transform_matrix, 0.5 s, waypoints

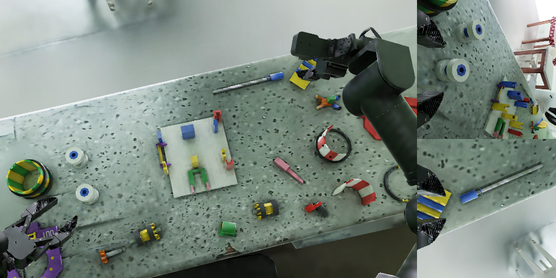R 607 -349 100, 40 21 -89, 89 -32 32, 31. L 335 311 64, 57 -65 -50, -75 -66 -1, 63. Camera 148 -13 1018, 31 -5 -95, -17 -99 0
right matrix: 0.220 0.890 0.399 0.607 0.924 -0.322 0.208 -0.349 0.313 0.323 -0.893 0.100; gripper: 0.031
left matrix: 0.326 -0.752 0.573 0.335 -0.379 -0.659 -0.649 0.311 0.866 -0.005 -0.500 0.064; gripper: 0.063

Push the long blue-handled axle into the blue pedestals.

right matrix: -0.112 0.959 0.261 0.615 0.993 0.115 0.003 -0.297 -0.028 0.259 -0.965 0.067; gripper: 0.030
left matrix: 0.327 -0.752 0.573 0.335 -0.379 -0.659 -0.649 0.311 0.866 -0.005 -0.500 0.064; gripper: 0.062
